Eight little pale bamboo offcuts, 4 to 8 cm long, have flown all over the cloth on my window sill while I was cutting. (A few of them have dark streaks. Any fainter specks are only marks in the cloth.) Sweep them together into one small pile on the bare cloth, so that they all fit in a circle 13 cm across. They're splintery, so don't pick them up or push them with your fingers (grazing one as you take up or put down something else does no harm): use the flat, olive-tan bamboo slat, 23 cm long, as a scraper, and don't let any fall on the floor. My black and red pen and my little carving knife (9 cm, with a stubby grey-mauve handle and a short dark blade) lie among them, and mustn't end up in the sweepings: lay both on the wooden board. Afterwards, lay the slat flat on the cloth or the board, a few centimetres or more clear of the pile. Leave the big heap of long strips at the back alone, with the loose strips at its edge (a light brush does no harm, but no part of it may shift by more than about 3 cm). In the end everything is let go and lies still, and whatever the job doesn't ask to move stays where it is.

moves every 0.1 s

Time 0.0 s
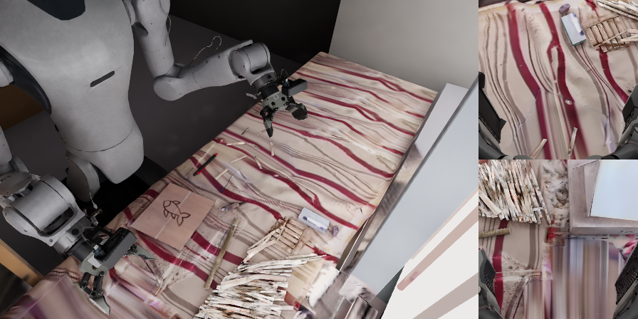C547 R449663308569560459449499414121e347657377 L540658424548558434419501441121e441653485

R503502505500499501500
R505503509501498501500
R511507520502495502492
R516510528502493503492
R512507522501494502494
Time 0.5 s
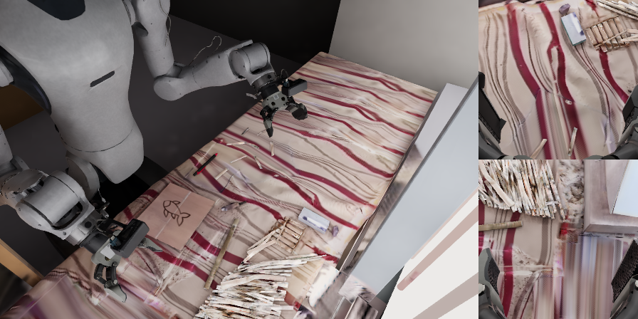C547 R453666316569563464455499411114e348657377 L540658424548558434419501441121e441653485

R513507522501494502491
R515509527502493503491
R518511533502492504495
R512506520501495502500
R512506520501494502492
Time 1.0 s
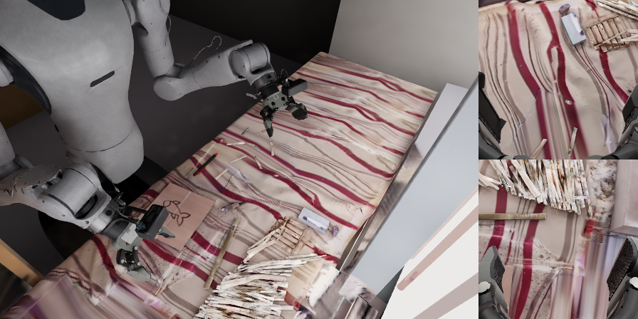C547 R459670328569567473465499406104e350658378 L540658424548558434419501441121e441653485

R515509526501493503492
R518511533501492504494
R512506521501495502500
R512506520501495502491
R515509526501493503492
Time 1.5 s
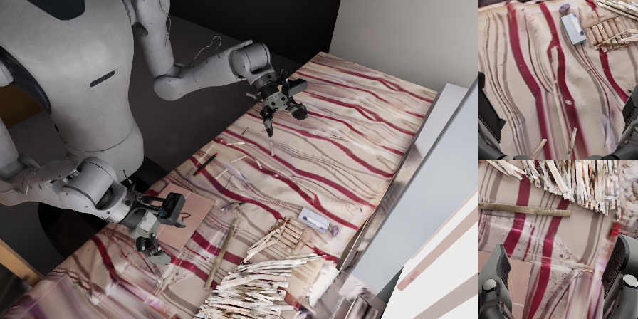C547 R466675340568571482475499403092e354658378 L540658424548558434419501441121e441653485

R518511533501491504495
R511506520501495503500e507500495
R512505520501495502491e508500494
R515508525500493503491
R517511532500492504494
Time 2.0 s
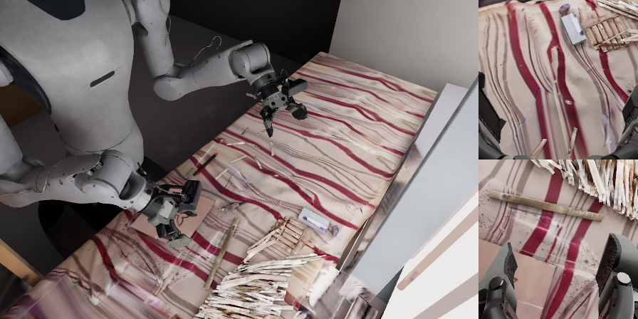C547 R472679351566574489485499401082e358658377 L540658424548558434419501441121e441653485

R512506520500495502500
R512506521501494502492
R515508526501493504492
R518510533501492504495
R512505520500495502500
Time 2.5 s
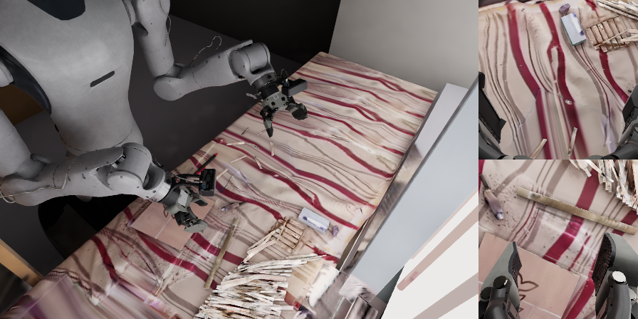C547 R479684365562579498497500400074e366658378 L540658424548558434419501441121e441653485

R512506520500495502491
R515508526499493503491
R518510534500491504494
R512505521500495503500
R512505520500495503491
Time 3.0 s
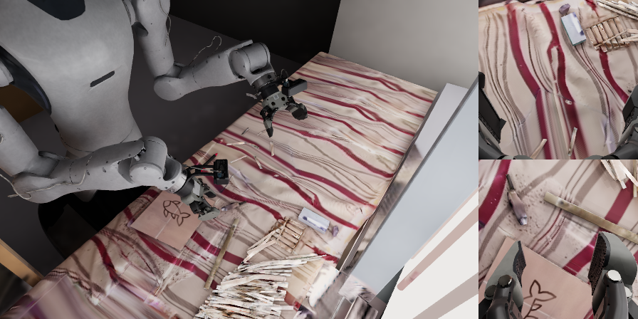C547 R485688376557582504507500400064e373657379 L540658424548558434419501441121e441653485

R515508526500493503492e518496498
R518510533500491504495e522494499
R512505519499495502500
R512507519499495502492
R514512524499494503492
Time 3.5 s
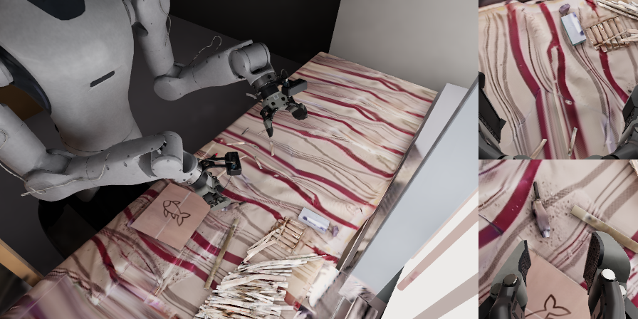C547 R491693388552585509518499402053e381654379 L540658424548558434419501441121e441653485

R515514528500493503495
R511508519500495502500
R507510512500497501500
R506512510499497501500e507497494
R504513509e506497492
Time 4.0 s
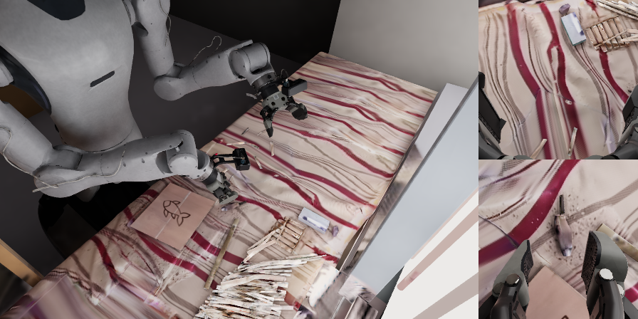C547 R495699396548587512525500403050e386652380 L540658424548558434419501441121e441653485

R504510505
R503509503500498501500
R502508504
R503503503
R501503502
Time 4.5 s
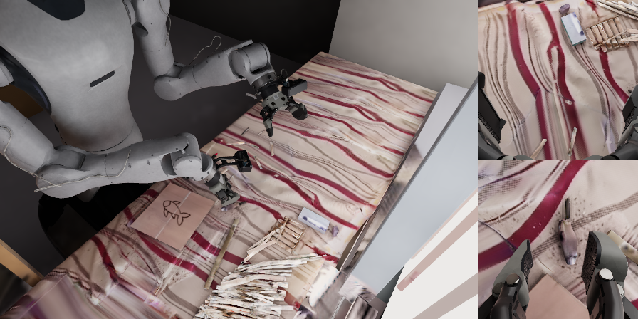C547 R496703398547587513526500404050e388651379 L540658424548558434419501441121e441653485

R501505501e501499493
R501507501e501499492
R500507498
R500504498
hold
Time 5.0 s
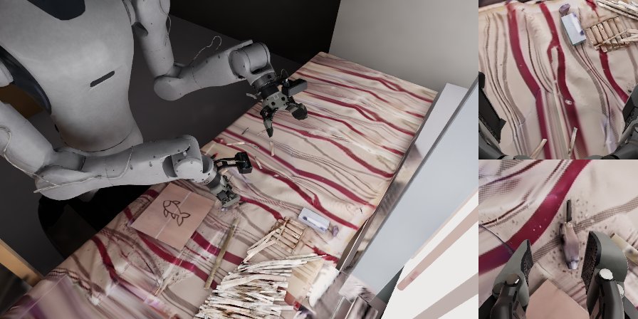C547 R496705398547587513527500404050e388651378 L540658424548558434419501441121e441653485

hold
hold
R499502498
R497504496
R497504496
R497504496
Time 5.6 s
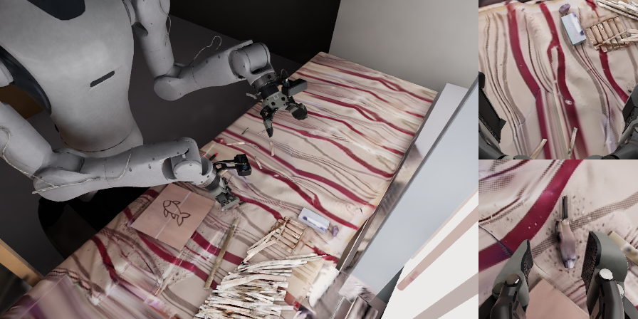C547 R496706397547587513527500404050e388651377 L540658424548558434419501441121e441653485

R497505496
R497505496
R497506497500501500500
R498506497
R497506497
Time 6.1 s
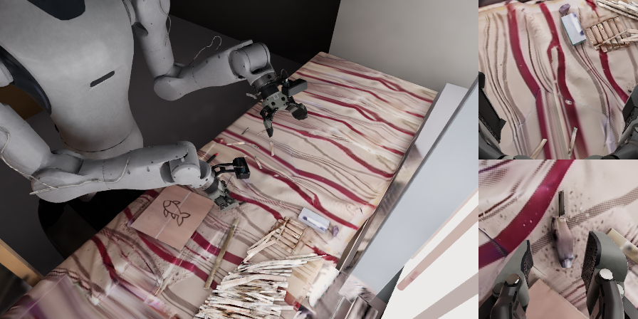C547 R495708395548587513526500404050e387652376 L540658424548558434419501441121e441653485

R498507496
R498508497
R498507497
R498506498
R499506499
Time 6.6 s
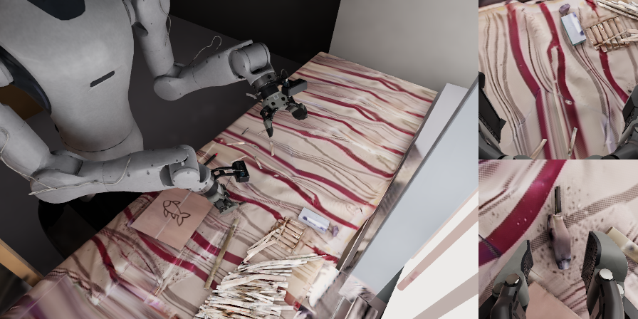C547 R494711394548587513526500403050e386652376 L540658424548558434419501441121e441653485

R499506499
R499506500
R499506500
R499506500
R499506501
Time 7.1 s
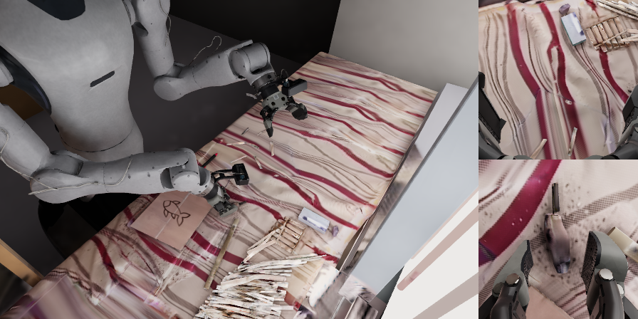C547 R494714394548587513526500403050e386652376 L540658424548558434419501441121e441653485

R499506501
R500506501e501499496
R499507501e501499496
R500500500500500500500
R500500500
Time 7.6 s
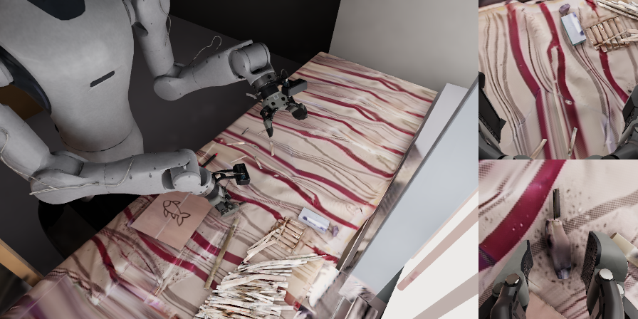C547 R495714394549586513526500403050e387652375 L540658424548558434419501441121e441653485

hold
hold
R500501500500500500460
R500501500500500500460
R499501501500500500462
R499501501500500500480
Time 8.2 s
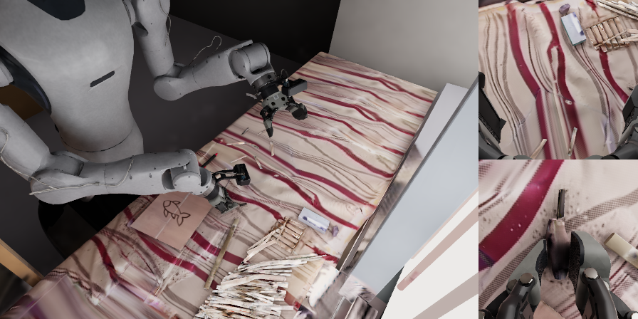C547 R496714394549586513526499403021e387652375 L540658424548558434419501441121e441653485

R499501501500500500480
R499501501500500500480
R499495501
R499489501
R501480500
R502474499
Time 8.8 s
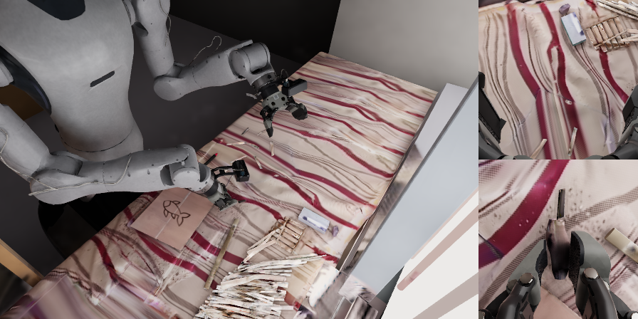C547 R495710395548587513526500403021e386652375 L540658424548558434419501441121e441653485

R503477498
R503482497
R502490496
R503494497
R502497497
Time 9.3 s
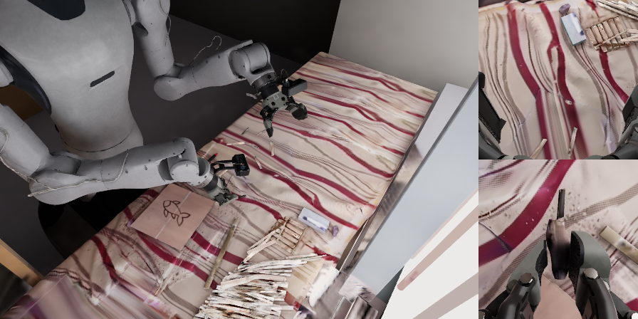C547 R495704395549586513526500403021e386652375 L540658424548558434419501441121e441653485

R502497497
R502497497
R502497497
R502498498
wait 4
R495500498
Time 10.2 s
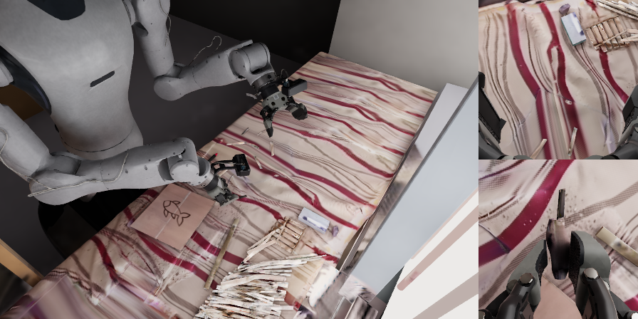C547 R495704394549586513526499403021e386652374 L540658424548558434419501441121e441653485

R490500496
R477502492
R468502488500501501490
R477503491
R477502492
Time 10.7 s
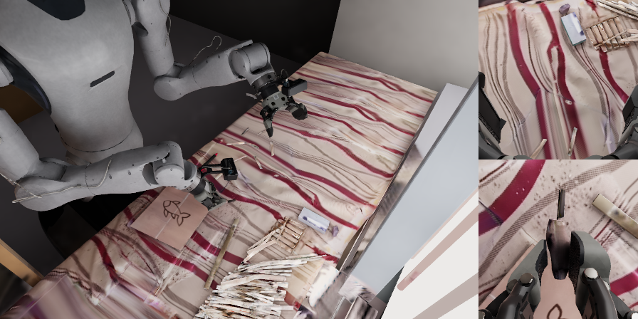C547 R486703390549586512525499403021e376655371 L540658424548558434419501441121e441653485

R470501490500501500490
R464503486
R463503487500502501490
R463502486
R463503487
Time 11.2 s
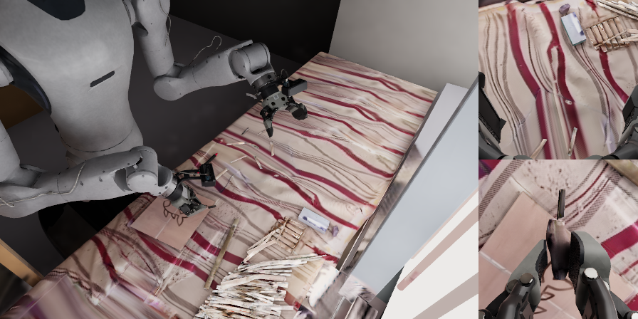C547 R469703384549586511522500403021e361657368 L540658424548558434419501441121e441653485

R463503486500501501490
R465503487
R469502489500501500490
R477502492
R483507495
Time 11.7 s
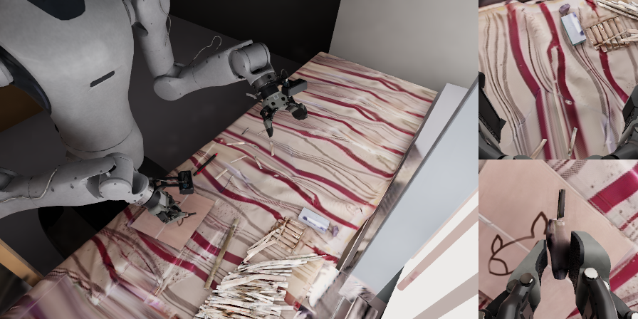C547 R456704378549586510521500402021e347655364 L540658424548558434419501441121e441653485

R487510496
R488510497500501501490
R490508498
R492507498
R494506498
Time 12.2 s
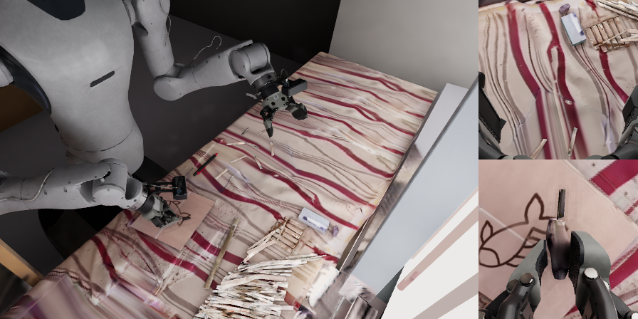C547 R451708377549587510520500402021e342654364 L540658424548558434419501441121e441653485

R496506499
R497507500
R498509500
R498508500
R498504501500500500526
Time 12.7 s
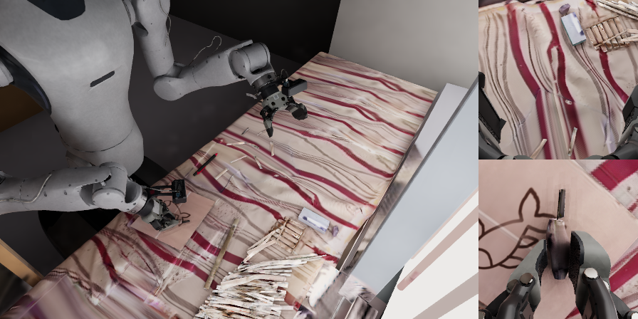C547 R451710376549587510519500402022e341654364 L540658424548558434419501441121e441653485

R499502502500500500526
R499501502500499500521
R499501501500499500505
hold
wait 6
R500495501 L497502501501502501500
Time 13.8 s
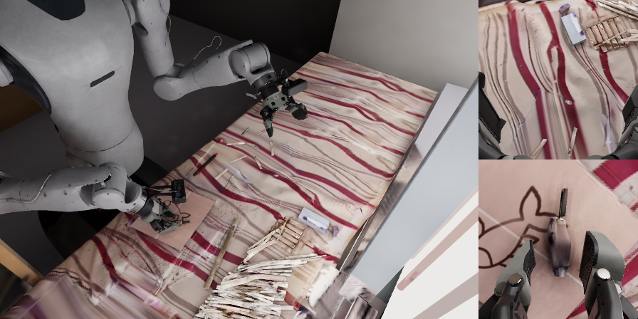C547 R450711376549587510520500402046e341654364 L540658424548558434419500442121e441653486

R500489501 L493503502501503501500
R501476500 L486508504503507502493
R502466498 L480511506505510503493e503494531
R504473496 L487508506504506502494e505493531
R507473494500501496500 L485509506505507502491
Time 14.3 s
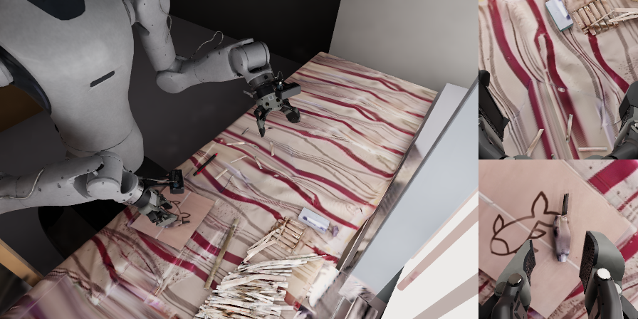C547 R450700377549586511521500402046e342654363 L533661426537563432412500452113e442651496

R507468493501501495500 L479510504506510502492
R509461492501500494500 L478512506506511502495e505488533
R511462490501499493500 L478512506506511502491e507484539
R513463488501499492500e504496484 L477514508507511502492
R513464486501500492500e504495482 L476513506507511502494
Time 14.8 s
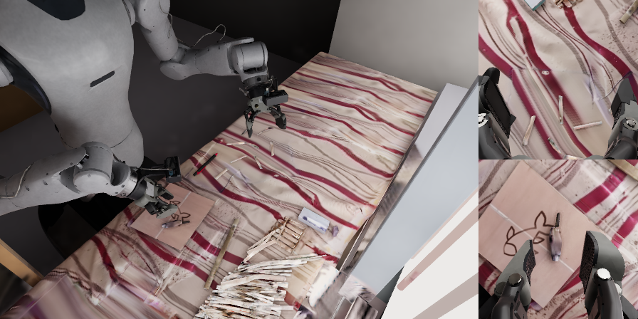C547 R455683374558580515522502402046e343653359 L522667428522571433405500469100e444645509

R514463485501500491500 L477513506507511502492e508481530
R514463486501500491500 L477512506506511502492e511477534
R514463486501500491500 L476513508507511502495
R514463487502499491500 L476513507507511501491
R513463487502499491500e506494483 L477512506507511501492e509480522
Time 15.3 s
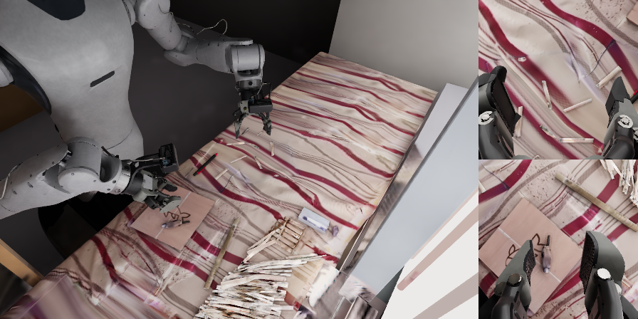C547 R462666369569570519524503403046e346651354 L511672431508578438401500488088e447638520

R513463486501500491500e506493482 L477512506506511501495e512476524
R513463485501500491500 L477513508507511500491
R514463486502500491500 L475513507507511500492
R513463487502500491500 L476512506507511500495e510482513
R514462488502500491500 L473514508508513500492e514478515
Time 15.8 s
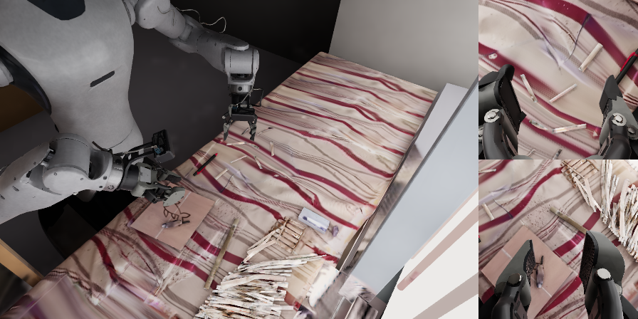C547 R468649364578559523526503403046e349649348 L499678434496585447400500507077e451629528

R514462488502500491500e510494487 L469516510509516500492
R510475491501500493500e505494488 L478511506506511500494
R505485492500500496500 L479511506506510499491
R503489494500500498500 L472514508508514498492e513482508
R503491495 L478510505505510499495e516480508
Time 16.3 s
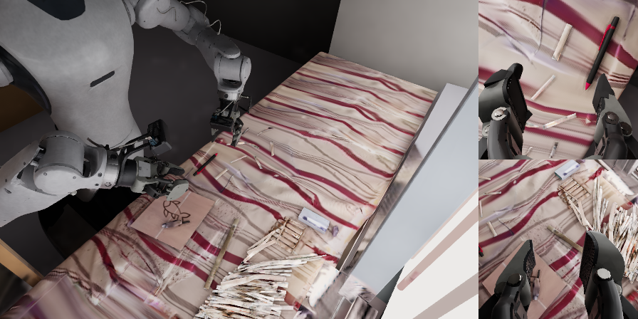C547 R471639361582552525527503404046e352648345 L487685437488590459404500529064e456623531

R502495497 L478511507506510499492
R501498499 L473515509508514497492
R501498499 L479510504505510498494
Re497497495 L481512503504509498491e513489501
Re497496495 L479517506505511497492e515490499
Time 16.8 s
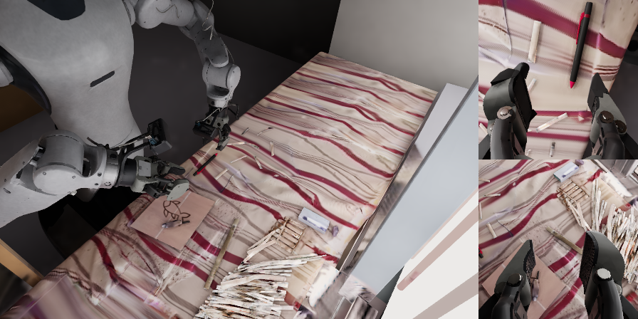C547 R472638361582551524527503404046e353647344 L477691440485595471411500545052e461619532

L477517507505511498495
L484516503503507499500
L491516501502504500500e507501496
L493516501502503500500e510498496
L497513503502503499500
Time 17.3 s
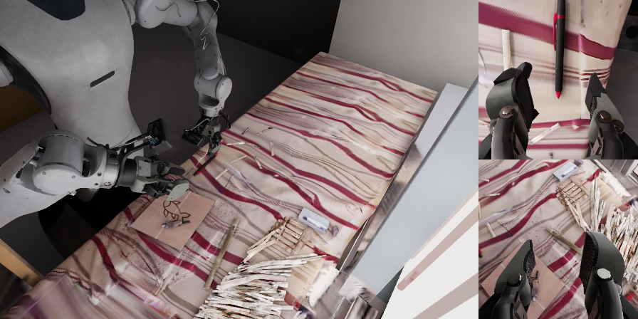C547 R472638360582551524527503404046e352647343 L470699442484596477416499554050e464618531

L496510501
L497508500501501500500
L497505500e509495498
L499505500e511492499
L501507502
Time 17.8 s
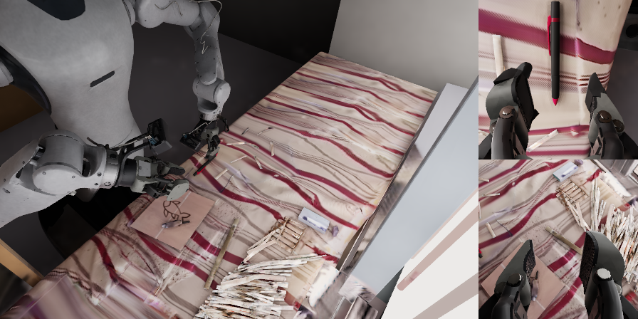C547 R472638360582551524527503404046e352646343 L469703442484596478417499556050e466618530

Re497497496 L501508501
Re497497496 L500507500
L499504499e504497499
Le505496500
hold
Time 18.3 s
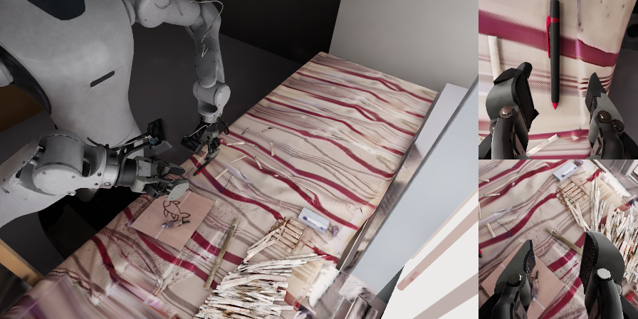C547 R472638360582551524527503404046e352646342 L469705442484596479417499556050e467618529

hold
hold
L501503500
L501505499500501500500
L500505498
L500505498
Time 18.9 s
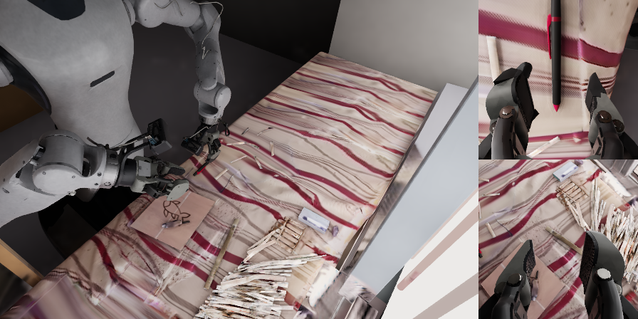C547 R472638360582551524527503404046e352646342 L470707442484596479417499556050e467619528

L500506498e506498497
L500506498499501500500e508497497
L501506500
L501507500
L501506499
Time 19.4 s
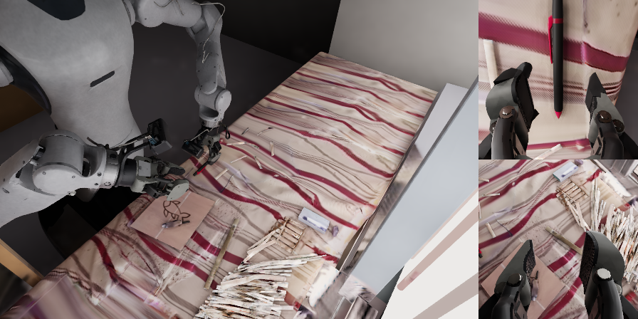C547 R472638360582551524527503404046e352646342 L470710442484596478418499557050e468619527

L500506498
L500507499
L499506499e506499496
L499505499e507498496
L501505500
